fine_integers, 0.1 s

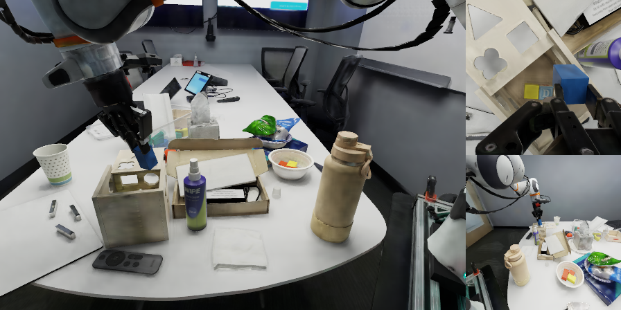R 641 271 215, -11 -25 -96, -98 -14 14, 29. Camera 189 562 449, 51 -74 -45, -82 -58 2
64093,27082,21474,21911,-18621,1219,2897

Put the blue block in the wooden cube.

64487,27258,22648,21863,-18626,975,8
